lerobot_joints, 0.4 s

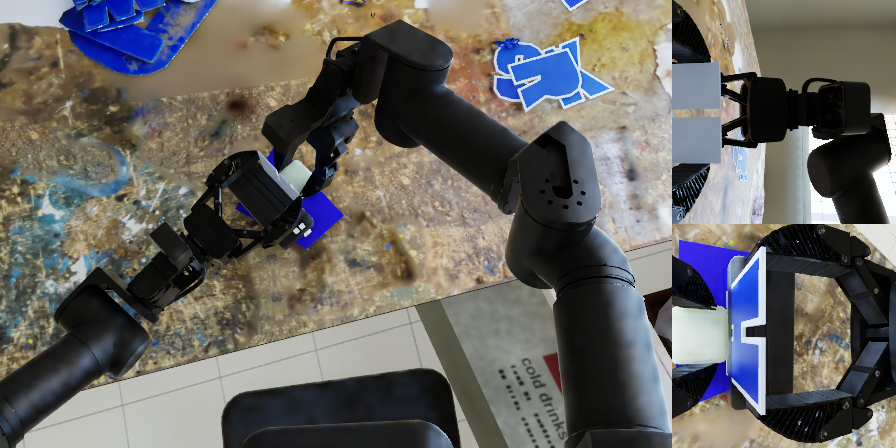R joints -71 -13 88 -45 -15 -9 74, 483 10 27, -29 41 -87, 82 57 0, 48. L joints -36 47 -83 -84 47 -38 -5, 465 31 101, 57 -82 1, -82 -57 -1, 88. Camera 157 -8 1046, 23 -3 -97, -14 -99 0
{"right_j1.pos": -71.2, "right_j2.pos": -12.8, "right_j3.pos": 88.4, "right_j4.pos": -45.4, "right_j5.pos": -14.7, "right_j6.pos": -9.4, "right_j7.pos": 73.7, "right_grip.pos": 46, "left_j1.pos": -36.2, "left_j2.pos": 47.0, "left_j3.pos": -82.8, "left_j4.pos": -84.1, "left_j5.pos": 47.4, "left_j6.pos": -38.3, "left_j7.pos": -5.2, "left_grip.pos": 83}

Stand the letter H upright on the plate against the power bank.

{"right_j1.pos": -71.2, "right_j2.pos": -12.7, "right_j3.pos": 88.4, "right_j4.pos": -45.3, "right_j5.pos": -14.7, "right_j6.pos": -9.4, "right_j7.pos": 73.7, "right_grip.pos": 38, "left_j1.pos": -36.3, "left_j2.pos": 46.9, "left_j3.pos": -82.8, "left_j4.pos": -83.9, "left_j5.pos": 47.5, "left_j6.pos": -38.2, "left_j7.pos": -5.3, "left_grip.pos": 95}
